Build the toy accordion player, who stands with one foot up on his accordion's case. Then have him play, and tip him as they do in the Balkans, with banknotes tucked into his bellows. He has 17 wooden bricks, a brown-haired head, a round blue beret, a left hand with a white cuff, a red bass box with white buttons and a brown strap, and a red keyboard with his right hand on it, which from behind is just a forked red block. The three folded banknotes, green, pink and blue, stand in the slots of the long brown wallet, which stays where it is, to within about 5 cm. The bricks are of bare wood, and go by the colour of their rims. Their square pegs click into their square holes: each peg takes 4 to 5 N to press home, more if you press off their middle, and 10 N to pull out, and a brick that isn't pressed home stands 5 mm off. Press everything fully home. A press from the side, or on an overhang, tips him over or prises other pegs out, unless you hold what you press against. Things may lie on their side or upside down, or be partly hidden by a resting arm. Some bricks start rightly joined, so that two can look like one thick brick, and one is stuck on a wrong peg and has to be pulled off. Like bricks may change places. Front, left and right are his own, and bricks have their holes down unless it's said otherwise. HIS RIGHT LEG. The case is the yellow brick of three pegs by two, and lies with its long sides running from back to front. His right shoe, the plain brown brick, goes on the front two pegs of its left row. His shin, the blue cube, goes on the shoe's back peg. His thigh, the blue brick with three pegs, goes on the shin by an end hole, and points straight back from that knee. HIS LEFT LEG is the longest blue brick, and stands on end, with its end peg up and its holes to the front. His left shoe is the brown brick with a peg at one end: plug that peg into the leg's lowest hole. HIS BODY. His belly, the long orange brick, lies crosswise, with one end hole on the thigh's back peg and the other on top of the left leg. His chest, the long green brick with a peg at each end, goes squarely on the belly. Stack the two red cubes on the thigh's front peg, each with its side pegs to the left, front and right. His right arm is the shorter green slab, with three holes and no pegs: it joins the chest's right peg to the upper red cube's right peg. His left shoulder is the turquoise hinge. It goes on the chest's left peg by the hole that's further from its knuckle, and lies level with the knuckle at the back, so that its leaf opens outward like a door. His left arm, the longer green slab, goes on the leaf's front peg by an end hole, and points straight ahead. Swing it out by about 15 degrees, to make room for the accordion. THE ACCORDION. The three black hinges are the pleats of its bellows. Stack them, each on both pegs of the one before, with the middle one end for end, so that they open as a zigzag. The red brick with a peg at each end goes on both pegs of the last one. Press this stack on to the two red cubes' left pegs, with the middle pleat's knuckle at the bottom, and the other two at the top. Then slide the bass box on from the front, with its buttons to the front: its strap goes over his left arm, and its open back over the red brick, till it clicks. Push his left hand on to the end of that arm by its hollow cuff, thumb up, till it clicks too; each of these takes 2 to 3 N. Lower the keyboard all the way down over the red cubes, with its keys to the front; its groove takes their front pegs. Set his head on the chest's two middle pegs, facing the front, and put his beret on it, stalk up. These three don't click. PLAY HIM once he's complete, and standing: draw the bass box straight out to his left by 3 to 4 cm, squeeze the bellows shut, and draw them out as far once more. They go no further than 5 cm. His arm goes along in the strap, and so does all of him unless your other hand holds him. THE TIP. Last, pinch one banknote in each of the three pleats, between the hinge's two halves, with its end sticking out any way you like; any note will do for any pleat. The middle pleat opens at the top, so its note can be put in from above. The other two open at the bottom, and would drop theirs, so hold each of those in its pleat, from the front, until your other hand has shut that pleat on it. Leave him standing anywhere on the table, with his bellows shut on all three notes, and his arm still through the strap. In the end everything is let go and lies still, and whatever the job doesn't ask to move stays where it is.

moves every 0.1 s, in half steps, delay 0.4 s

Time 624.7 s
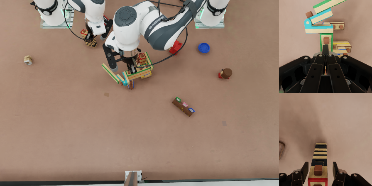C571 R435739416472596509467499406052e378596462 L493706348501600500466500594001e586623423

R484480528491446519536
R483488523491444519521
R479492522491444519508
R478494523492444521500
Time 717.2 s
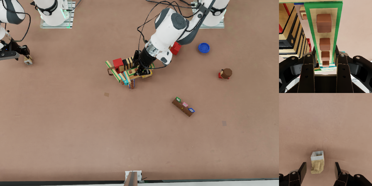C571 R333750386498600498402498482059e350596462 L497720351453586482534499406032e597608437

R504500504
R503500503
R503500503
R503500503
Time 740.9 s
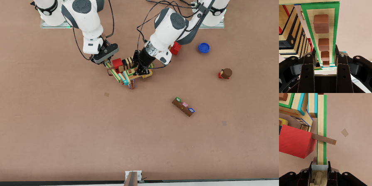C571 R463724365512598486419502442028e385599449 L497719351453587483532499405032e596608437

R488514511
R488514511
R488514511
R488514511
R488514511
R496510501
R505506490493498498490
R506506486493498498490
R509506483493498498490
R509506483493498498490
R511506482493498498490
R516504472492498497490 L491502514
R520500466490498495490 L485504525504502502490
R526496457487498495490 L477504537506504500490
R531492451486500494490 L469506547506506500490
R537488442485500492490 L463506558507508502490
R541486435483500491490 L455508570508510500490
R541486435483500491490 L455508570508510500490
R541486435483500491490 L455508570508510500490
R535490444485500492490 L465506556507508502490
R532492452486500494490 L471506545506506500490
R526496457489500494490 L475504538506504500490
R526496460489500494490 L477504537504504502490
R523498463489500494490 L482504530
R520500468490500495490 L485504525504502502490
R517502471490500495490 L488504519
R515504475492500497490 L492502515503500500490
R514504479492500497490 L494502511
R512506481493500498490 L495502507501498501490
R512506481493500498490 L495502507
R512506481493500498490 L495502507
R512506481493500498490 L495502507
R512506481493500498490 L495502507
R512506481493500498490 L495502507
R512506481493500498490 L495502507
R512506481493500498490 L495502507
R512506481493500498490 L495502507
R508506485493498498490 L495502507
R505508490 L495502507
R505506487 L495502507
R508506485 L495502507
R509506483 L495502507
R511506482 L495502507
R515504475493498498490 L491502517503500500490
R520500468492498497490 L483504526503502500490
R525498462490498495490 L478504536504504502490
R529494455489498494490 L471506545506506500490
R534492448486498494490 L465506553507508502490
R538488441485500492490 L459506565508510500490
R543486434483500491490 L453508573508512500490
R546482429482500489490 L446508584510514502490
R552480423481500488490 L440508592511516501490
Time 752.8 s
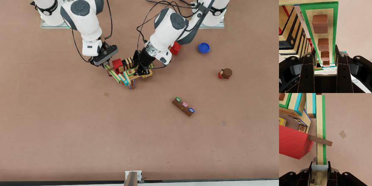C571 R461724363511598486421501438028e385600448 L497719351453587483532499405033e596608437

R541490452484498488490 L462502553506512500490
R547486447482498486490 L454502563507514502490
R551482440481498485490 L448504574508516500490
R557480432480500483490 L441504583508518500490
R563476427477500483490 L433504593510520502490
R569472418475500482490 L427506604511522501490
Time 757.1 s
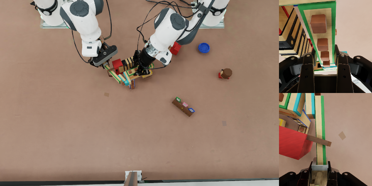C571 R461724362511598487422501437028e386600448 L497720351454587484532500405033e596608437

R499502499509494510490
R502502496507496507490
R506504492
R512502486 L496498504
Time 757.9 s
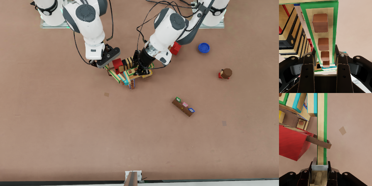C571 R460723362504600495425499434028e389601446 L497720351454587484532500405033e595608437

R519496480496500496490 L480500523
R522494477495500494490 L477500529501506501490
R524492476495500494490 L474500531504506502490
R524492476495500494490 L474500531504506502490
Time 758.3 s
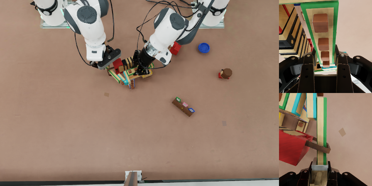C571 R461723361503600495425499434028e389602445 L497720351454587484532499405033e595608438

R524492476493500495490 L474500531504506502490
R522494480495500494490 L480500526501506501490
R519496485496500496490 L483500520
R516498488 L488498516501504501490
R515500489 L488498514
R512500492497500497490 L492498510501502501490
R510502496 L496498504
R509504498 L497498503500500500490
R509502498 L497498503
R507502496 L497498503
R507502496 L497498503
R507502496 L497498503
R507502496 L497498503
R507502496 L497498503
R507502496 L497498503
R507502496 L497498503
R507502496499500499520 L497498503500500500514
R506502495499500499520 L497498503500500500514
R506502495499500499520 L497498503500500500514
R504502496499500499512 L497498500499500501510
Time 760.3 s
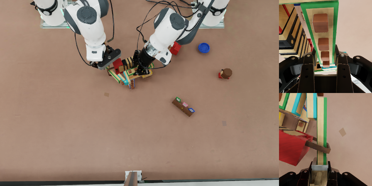C571 R461723361504600495425499434028e389602445 L497720351454587484532499405033e595608438

L500494492
L503494489
L503494489
L503494489
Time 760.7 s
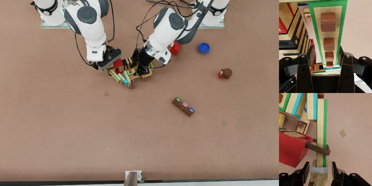C571 R462724360504600494425499433048e390602445 L496720353454588486531500405046e595608438

L503494489
L503494489
L503494489
L513476491
L524458497
L539436505499502501500
L556416514499506501500
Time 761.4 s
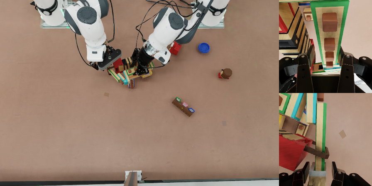C571 R462724360505600494425499434048e390602445 L496720353454588485531500405047e595608438

L564414523499510499500
L578420535497524497500
L585428547496538496500
R498478504 L587446551496548496518
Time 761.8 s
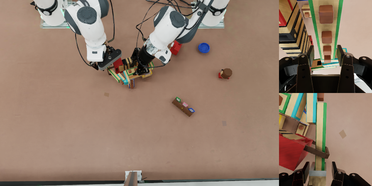C571 R462724360505600494425499434048e390602445 L497715351453587484531499405047e597606440

R498456504 L584460551495552494518
R495426507503502500500 L573476545493548495518
R495402510 L562484541494544497506
R492394512504504499500 L552490537494540497500
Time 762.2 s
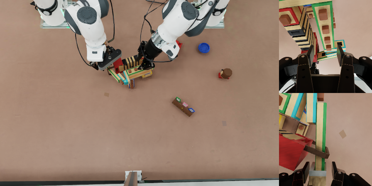C571 R462724360505600494425499434048e389602445 L505704356451587489516497401047e604602446

R492390515509512495500 L549494534496538496500
R492392518515518492500 L548494529497538497500
R495394518520522490500 L548496529496536498500
R498396518526530487523 L555498531494542497500
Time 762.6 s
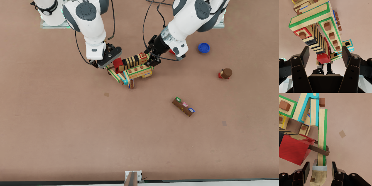C571 R463714360505600496425501434048e387601446 L512702361451587498493494400064e609599450

R503398519530536486523 L559500535494546497500
R499428511522528491522 L549496531496536498500
R501436510524530491508 L554496530494538497500
R503440516529534490500 L556498533494542497500
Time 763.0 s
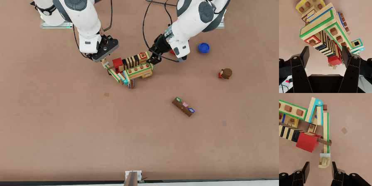C571 R463698363511599505421512440049e383599449 L517703364453588505474491404064e611598451

R506436519535538488500 L565504539493550495500
R506432513536540486500 L570508539492552494500
R505436512539542486500 L575510538490554492500
R507440510539542486500 L575510538490556492500
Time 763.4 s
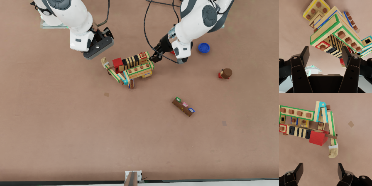C571 R465687366519597517415525454071e381599448 L521705368454588512455489411064e612598451

R507444510540542488500 L575510538490556492500
R507446510539542489500 L575510538490556492500
R508448512539542489500 L577512538490554492500
R508448512540542488500 L577512538490556492500
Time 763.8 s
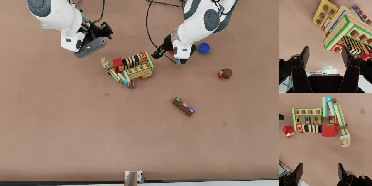C571 R466676369534589531412542476071e379599447 L527707373459589521433486427064e613598451

R506450516540540488500 L577512538490556492500
R502450517542540489500 L579512536490556492500
R499454523543540488500 L579512536490554492500
R497456527543542488500 L579512536490554492500
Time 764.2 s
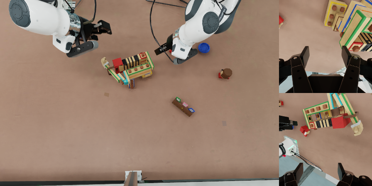C571 R469668371548578540415552501071e378599446 L533711379467590528416484449064e613598452

R496464531545542487500 L579514536490554492500
R494470535545542487500 L579516536489556491500
R494480535545542487500 L576518536488556492500
R494488532545544487500 L575520538489556494500
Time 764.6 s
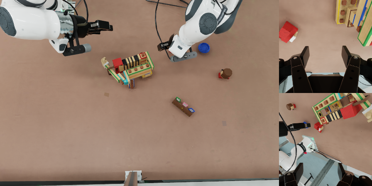C571 R472660371563564544422557527071e376598446 L540714384476592532405484475064e614597452

R490498528533532492500 L573526539489556494500
R486504523523522498500 L573532539488556492500
R486506518513514502500 L572544540488556492500
R489506512510512505500 L569552537486556494500
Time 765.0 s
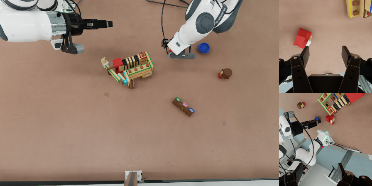C571 R474654374576548544435556551071e372597449 L548719388486593533401484502064e615597454

R491506508507510505500 L562560536486550494500
R491506508507510505500 L554558532487540495500
R491508508507508505500 L545550526489532497500
R492508510507508505500 L535532514490522495500
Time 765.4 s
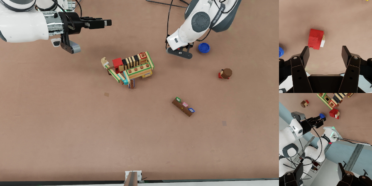C571 R474654376580543542440554558071e370596452 L556726394496594533405486530064e615597455

R492508510507508505500 L528526507493516495500
R492508510507508505500 L522524504493510495500
R492508510507508505500 L520524501493508495500
R492508510507508505500 L517526501493508495500
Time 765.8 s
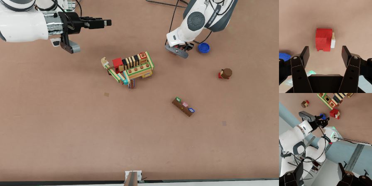C571 R474654376580543542440554558071e369596452 L561735399502595530411487545064e614597456

R492506510504508504500 L516522499494508497500
R492502510503504503500 L514522498496506496500
R497500508 L513522496496506496500
R497500506 L513522496496506496500
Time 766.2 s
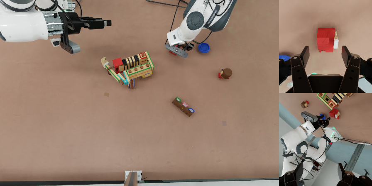C571 R473654376580543542440553560071e369596452 L562738400503596529412488547064e614597455

L511524498496506496500
L511520498496506496500
L512514495497506497500
L512508495497506497500
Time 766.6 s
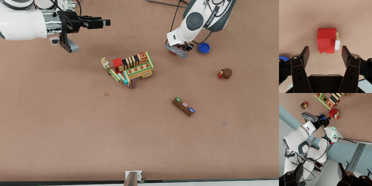C571 R473654377581543541441552562071e368596454 L562740401503596529413488547064e614597455

L510504493496504498500
L512504492494504497500
L510504493494504497500
L512504495497504497500
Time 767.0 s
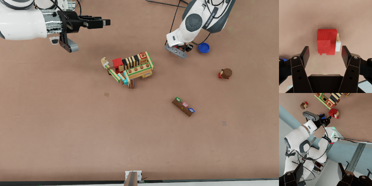C571 R473654377581543541441552562071e368596454 L562742402503596529413489548064e613597454

L512502495497504497500
L512502495497504497500
L512502495497504497500
L512502495497504497500
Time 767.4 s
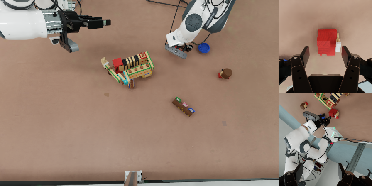C571 R473655377581543541441552562071e368596454 L562742401503596529413489548064e613597453

L512502495497504497500
L512502495497504497500
L510502496
L507502496
L504500496
L504500496
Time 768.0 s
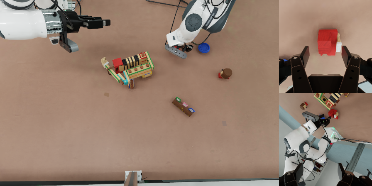C571 R472655377580544541441552562071e368596454 L563742401504596528413489549064e613597453

L503500497
L503500497
L503500497
L503500497
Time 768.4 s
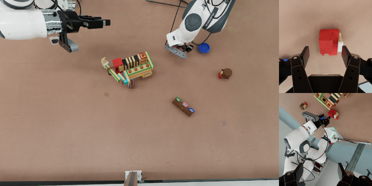C571 R472655377580544541441551562071e368596454 L563743401505596528414490550064e613597453

L503500497
L503500497
L503500497
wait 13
L498516504499504499500
L495530507499506499500
L494536508500506500500
L492540512
L491540511
L492536510
L492530510
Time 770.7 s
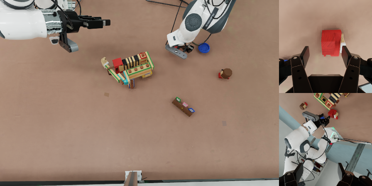C571 R472655377580544541441551562071e368596454 L564745401506596526414491551064e612598453

L492526510
L491524511
L491524511
L491522511
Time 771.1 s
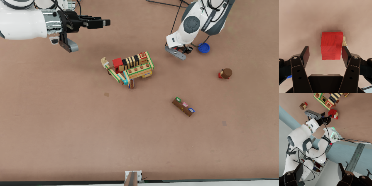C571 R472655377580544541441551562071e368596454 L565749402506596527414491551064e611599450

L491516508
L490512507
L490508507
L490506504
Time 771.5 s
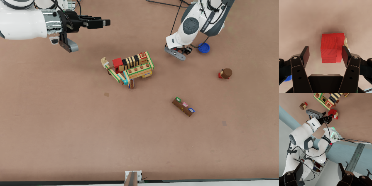C571 R472655377580544541441551562071e368596454 L565752403506596527414491551064e609599448

L490506504
L488506505
L488506505
L488506505
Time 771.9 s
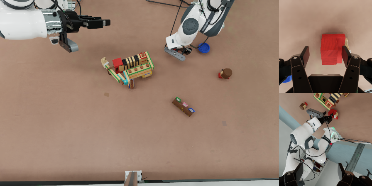C571 R472655377580544541440551562071e368596454 L565753403506596527415491551064e609600448

L490506504
L490506504
L491506505
L491506505
L491504505
L490504504
L491504502
L491504502
L491504502
L491504502
L491504502
L493504504
L493504504
L493502501
L494500500
L494498500
L494498500
L494498500500500500460
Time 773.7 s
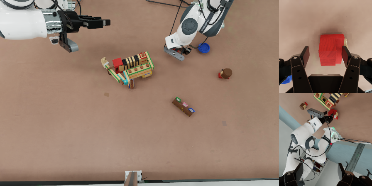C571 R472655377580544541440552562071e368596454 L564754404506596527415491552064e609600447

L494498500500500500460
L494498500500500500460
L499500501500500500460
L500500500500500500467
L500500500500500500469
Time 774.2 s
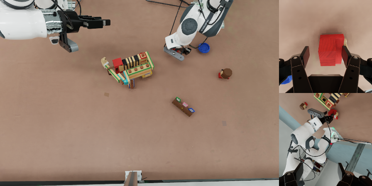C571 R472655377580544541440552562071e368596454 L564753403506596526415491553049e608600447

L500500500500500500469
L500500500500500500469
hold
hold
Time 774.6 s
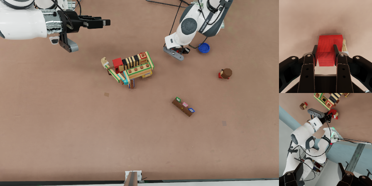C571 R472655377580544541440552562071e368596454 L564753403506596526415491553032e609600448

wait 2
L500480500
L500460500
L494430500496500501490
L487402498493502504490
L484388501490504504490
L480378502484504503490
L476378503480506505490
L474382504477506505490
L488410508482502501490
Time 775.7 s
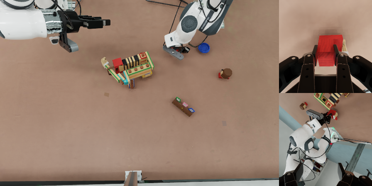C571 R472655377580544541440552562071e368596454 L561747402505597524416491554032e611598452

R508504503 L488416508479504500490
R517508506 L484418506474504502490
R525512510 L476412503470506503490
R521512508 L484428503474502502490
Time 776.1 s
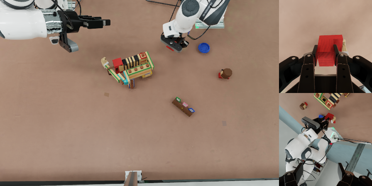C571 R472655377580544541440552562071e368596454 L554731400501599514420492559032e617595463

R529516511 L480426499471504504490
R535518514 L476424495466504507490
R537520517503502497500 L472426493466506507490
R539518519504502496500 L465420494461506508490
